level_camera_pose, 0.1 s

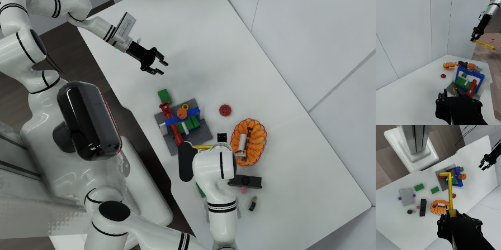R 96 1061 229, 12 94 32, -4 -32 95, 21. L -100 1193 540, 80 48 -36, -42 1 -91, 29. Camera 1347, -1 96 27, 100 1 0
R524765307512594532496468595021 L475798385580548464458501409029

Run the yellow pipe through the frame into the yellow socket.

R522758313516591538496463593000 L476797384576549458456492411028
